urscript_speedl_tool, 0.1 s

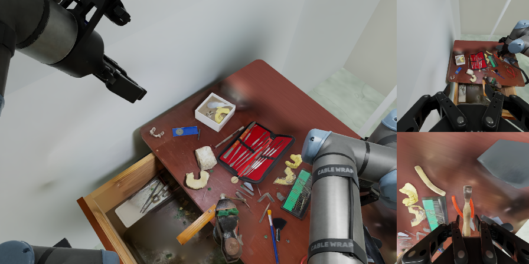R 391 818 299, -12 98 -18, 82 0 -57, 42. L -128 414 376, 35 88 33, 67 1 -74, 88. Camera 851, 0 84 54, 100 0 0

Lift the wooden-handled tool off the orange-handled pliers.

speedl(in_tool([0.000, 0.000, 0.000, 0.00, 0.00, 0.00]), a=5) # right
rq_move(151) # right
speedl(in_tool([0.000, 0.000, 0.000, 0.00, 0.00, 0.00]), a=5) # left
rq_move(0) # left
